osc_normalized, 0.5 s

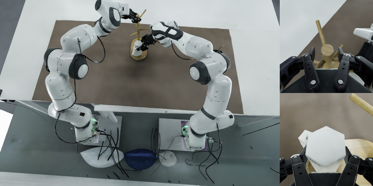R 599 47 95, -6 74 -67, 99 -4 -13, 68. L 719 59 272, 41 -64 -65, -85 -53 -1, 53. Camera -212 0 1186, 35 1 -94, 6 -100 1

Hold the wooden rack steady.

[-0.077, -0.090, 0.169, 0.346, 0.402, -0.233, 0.35, 0.001, -0.002, 0.001, 0.000, 0.000, 0.000, -0.11]
